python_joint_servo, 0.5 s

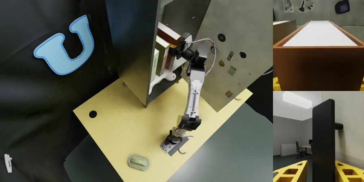R joints 66 57 54 60 -57 51, -39 -55 520, -64 61 47, 69 72 1, 29. L joints -50 88 110 -16 -56 4, 355 105 539, 99 11 5, 11 -99 1, 42. Camera -37 668 1264, 35 -29 -89, -64 -77 0
right.servo_j([1.148, 1.002, 0.940, 1.055, -0.986, 0.894])
right.gripper.move(0.029)
left.servo_j([-0.872, 1.543, 1.916, -0.286, -0.971, 0.066])
left.gripper.move(0.042)

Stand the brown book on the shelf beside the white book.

left.servo_j([-0.872, 1.548, 1.927, -0.311, -0.978, 0.069])
left.gripper.move(0.053)
